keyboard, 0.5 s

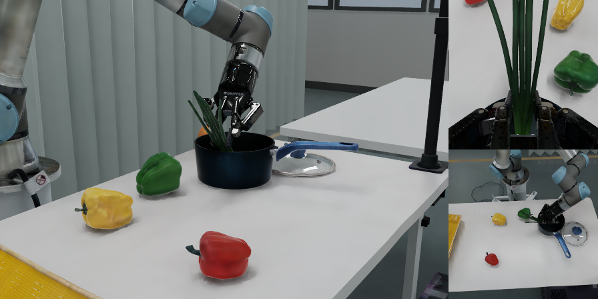R -4 299 1131, -25 75 -61, -92 0 38, 28. Camera 403, 0 27 96, 100 0 0

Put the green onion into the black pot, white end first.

> d1 r1 w1 i1 z22
